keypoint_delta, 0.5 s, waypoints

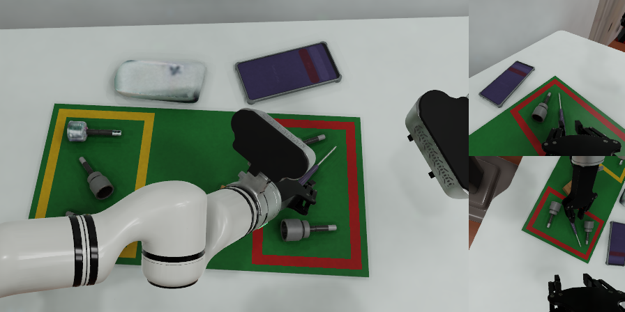R 244 594 283, -7 98 18, -43 -19 88, 46. L 95 703 289, 46 74 48, 73 0 -68, 23. Camera 763, 0 91 42, 100 0 0

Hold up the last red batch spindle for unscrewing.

R500500500502501496498499504 L469396475502501499495500505
